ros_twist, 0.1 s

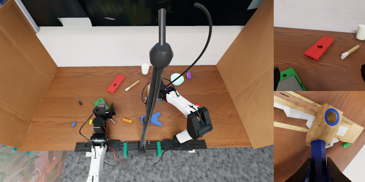R 338 -127 139, 49 4 -87, 77 45 46, 17. L 242 240 172, 99 -4 -10, -3 -99 13, 91. Camera -184 42 995, 55 -2 -84, -2 -100 1

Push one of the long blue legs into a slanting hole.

right_twist: {linear: {x: -0.001, y: -0.002, z: 0.021}, angular: {x: -0.02, y: -0.10, z: -0.01}}
right_gripper: {position: 0.032}
left_twist: {linear: {x: 0.000, y: 0.000, z: 0.000}, angular: {x: 0.00, y: 0.00, z: 0.00}}
left_gripper: {position: 0.091}
